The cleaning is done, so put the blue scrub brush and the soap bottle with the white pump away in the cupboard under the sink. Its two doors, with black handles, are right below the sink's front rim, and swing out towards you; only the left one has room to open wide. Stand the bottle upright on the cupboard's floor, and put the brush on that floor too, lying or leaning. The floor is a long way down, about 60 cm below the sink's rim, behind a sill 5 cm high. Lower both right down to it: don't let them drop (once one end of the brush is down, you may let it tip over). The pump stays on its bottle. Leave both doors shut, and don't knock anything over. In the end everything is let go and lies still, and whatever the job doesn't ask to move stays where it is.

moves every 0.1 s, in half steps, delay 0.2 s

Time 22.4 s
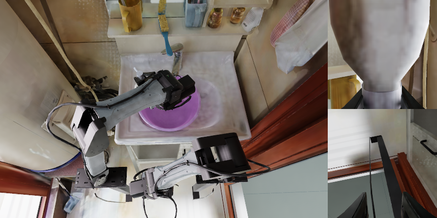C563 R503724271517598508512489599035 L474653359440533573422497437031

R515444565505534510500 L471500512500492502490
R514442571507536515500 L469500512500490502490
R520446574511536513500 L467500509498490502490
R519454566511532513500 L469500510500492502490
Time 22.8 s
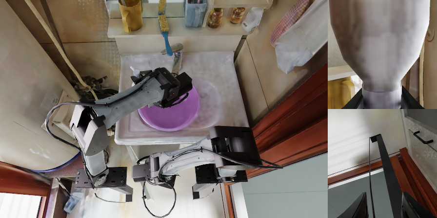C563 R506716280516598506530490595035 L470653361437533570425496434031

R523460568515532513500 L469500510500492502490
R528462575515536513500 L467500507498492502490
R525468562515530509500 L471500506498492504490
R527470564517532511505 L469500506498492504490
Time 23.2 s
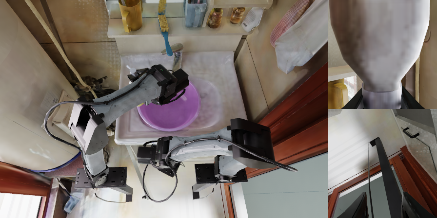C563 R509710291513599506548488587035 L467653362434533568428497431031

R535470569519536512505 L469500506498492504490
R530474557517530509500 L476500504498494504490
R531472559517530509500 L476500504498494502490
R539472565517536509500 L476500504498494502490
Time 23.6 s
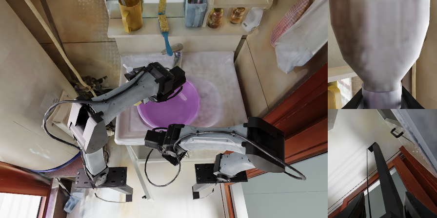C563 R513706300510599510563486576040 L464653363432533565430497428031

R536474555517530509500 L476500502498494504490
R538470555519528510500 L478500502498494504490
R545468560519532510500 L480500500
R542472554517528507500 L482500501
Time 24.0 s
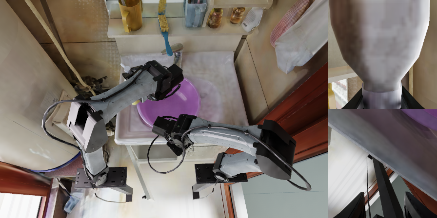C563 R517703308507599514574486566040 L462653364431533564432497427031

R546468552517526507500 L482500501
R554464555515528507500 L484500499
R552462552517526507500 L484500499
R554456551519524508500 L484500499
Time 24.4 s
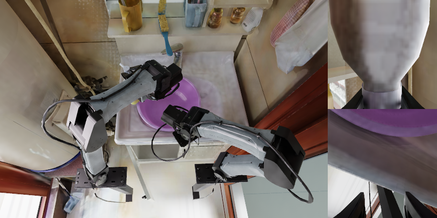C563 R524699317505598518587486548040 L461653364430533563432497426031

R556448551519524510500 L484500499
R558444553519524510500 L486500497
R556436551521522510500 L490500495
R556432549523520510500 L492496495
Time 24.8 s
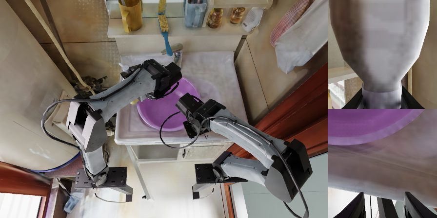C563 R534694324506597522594487531040 L460654365429533562433496426031

R558430547523520512500 L494494496
R559428545523520512500 L503494484502502498490
R559428541523520510500 L514496473502506496490
R557430537523520510500 L523500468502508494490
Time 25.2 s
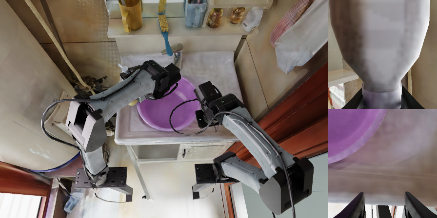C563 R545687331505596529599490514040 L460654364429533562433494426031

R559430537523520510500 L540504451501516492490
R561430537523522510500 L549508438501520490490
R546440530519514508500 L545508443499518490490
R532450527518510505500 L545510441499518488490
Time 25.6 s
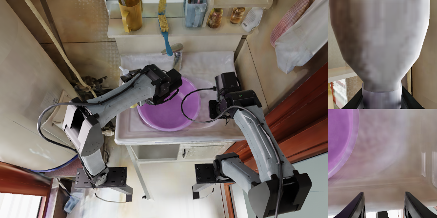C563 R556679337506593536600495497040 L463653358434533567428495431031

R526458524516508505500 L549512436499520486490
R528458526516508505500 L554514426497524486490
R518462522514504503500 L556514422495526484490
R509468519514500501500 L552514422493526483490
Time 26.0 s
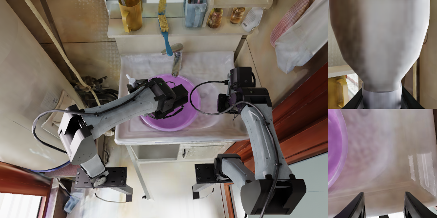C563 R561675340506592539599498489040 L471654348444536575419498441031

R503472514512498499500 L551514420491526483490
R503474512512500499500 L537514443493516487490
R503474512512500499500 L535518441491518489490
R503474510512500499500 L542520433491522489490
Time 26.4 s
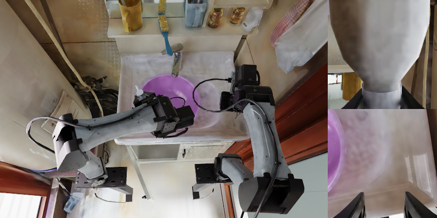C563 R562674341506592539599499488040 L478654338458540581412502453031

R503478508510500499500 L544520423489526487490
R502484504506500498500 L547524420487528487490
R502488502 L547532422487528489490
R502494500 L548536424485528491490
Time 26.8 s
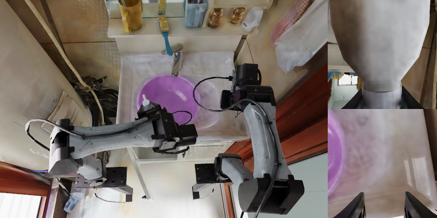C563 R562672342506590543599499488040 L485655327474544586406506468031

L548550430487524493490
L548560434490520495490
L547568436492518499490
L536556453492512501490
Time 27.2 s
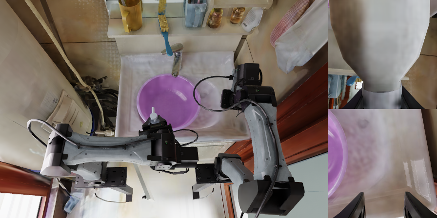C563 R562671342506590544599499488040 L492660316489547587402509483031

L533570461496508506490
L529582464497506508490
L533596459501506510490
L525576468501504508490
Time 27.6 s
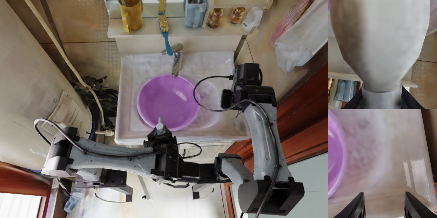C563 R562671342506590544599499488040 L497668310496548588401510490031

L518576473504502506490
L516582477506502504490
L516596475509504509490
L510578479507502511490
